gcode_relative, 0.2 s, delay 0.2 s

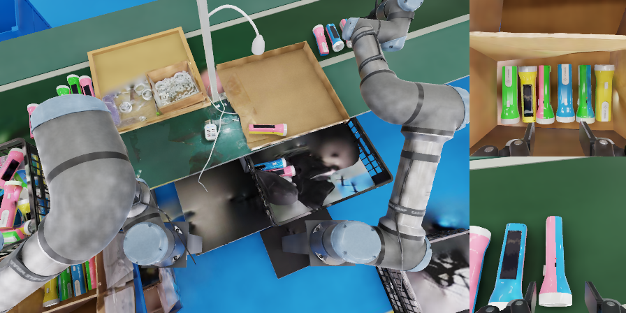R 952 -560 130, 58 2 -82, 12 -99 6, 51. L -90 676 163, -12 -8 -99, -33 94 -3, 47. Camera -7 39 954, 35 1 -94, -1 -100 -1

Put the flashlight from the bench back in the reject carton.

T1 G91 G1 X0.0 Y0.0 Z0.0 A0.0 B0.0 C0.0 S51.0
T2 G91 G1 X0.4 Y-0.1 Z0.7 A0.0 B0.0 C0.0 S46.9
